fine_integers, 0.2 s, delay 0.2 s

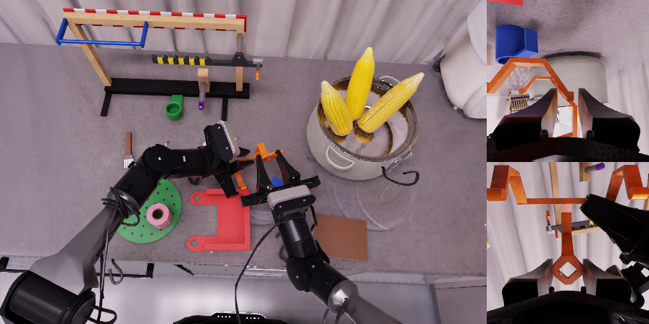R 404 -58 192, 95 32 7, -32 94 7, 36. L 433 -11 128, 35 -76 -54, 93 36 8, 21. Camera 139 0 772, 40 -1 -91, 3 -100 2
40394,-5791,19168,-1923,14977,3190,3559,43298,-1086,12815,12854,17937,-5986,2085

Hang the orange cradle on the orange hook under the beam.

40640,-5728,19208,-1888,14986,3153,25,40495,5569,15942,12095,18980,-5422,2160
